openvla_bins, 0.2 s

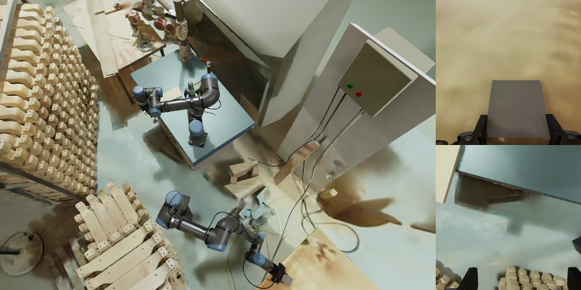R -547 -245 2098, 0 40 92, 77 58 -25, 88. L 491 988 1986, 69 63 36, -53 77 -34, 61. Camera 2233, 0 -40 -92

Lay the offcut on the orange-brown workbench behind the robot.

128 128 128 128 128 128 255 128 128 128 128 128 128 254
